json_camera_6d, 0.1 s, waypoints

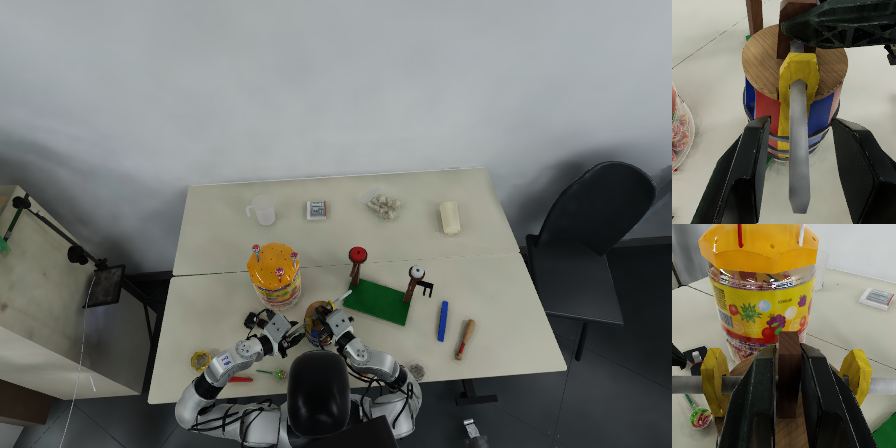R -43 237 1027, -62 -55 56, 78 -51 36, 10. L -101 286 1012, 70 -17 69, 61 64 -47, 33. Camera 1159, 0 -57 -82
{"right": {"position": [-0.043, 0.237, 1.027], "rotation": [-0.089, -0.657, -0.749, 0.781, -0.513, 0.357], "gripper": 0.010}, "left": {"position": [-0.101, 0.286, 1.012], "rotation": [0.364, -0.751, -0.551, 0.613, 0.639, -0.466], "gripper": 0.033}}

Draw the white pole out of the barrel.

{"right": {"position": [-0.043, 0.238, 1.027], "rotation": [-0.093, -0.657, -0.748, 0.779, -0.516, 0.357], "gripper": 0.000}, "left": {"position": [-0.098, 0.284, 1.014], "rotation": [0.357, -0.748, -0.559, 0.614, 0.639, -0.463], "gripper": 0.033}}
